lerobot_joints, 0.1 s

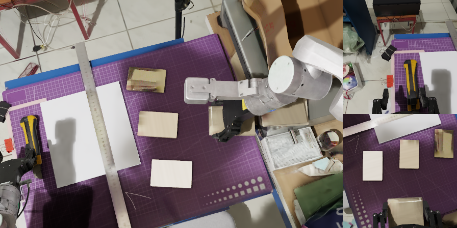R joints 94 65 -98 -114 49 50 45, 375 -158 161, 11 40 -91, 97 -24 1, 65. L joints 13 16 -12 -130 -27 68 9, 424 308 89, 77 3 -64, 4 -100 -1, 58. Camera 164 -1 961, 29 -7 -95, -24 -97 0
{"right_j1.pos": 93.7, "right_j2.pos": 64.6, "right_j3.pos": -97.8, "right_j4.pos": -113.5, "right_j5.pos": 49.4, "right_j6.pos": 49.6, "right_j7.pos": 44.9, "right_grip.pos": 93, "left_j1.pos": 13.3, "left_j2.pos": 16.3, "left_j3.pos": -12.4, "left_j4.pos": -129.5, "left_j5.pos": -27.5, "left_j6.pos": 67.9, "left_j7.pos": 8.7, "left_grip.pos": 83}

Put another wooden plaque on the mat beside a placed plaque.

{"right_j1.pos": 92.2, "right_j2.pos": 60.0, "right_j3.pos": -98.0, "right_j4.pos": -106.4, "right_j5.pos": 48.3, "right_j6.pos": 47.4, "right_j7.pos": 46.1, "right_grip.pos": 76, "left_j1.pos": 13.3, "left_j2.pos": 16.3, "left_j3.pos": -12.4, "left_j4.pos": -129.5, "left_j5.pos": -27.5, "left_j6.pos": 67.9, "left_j7.pos": 8.7, "left_grip.pos": 85}
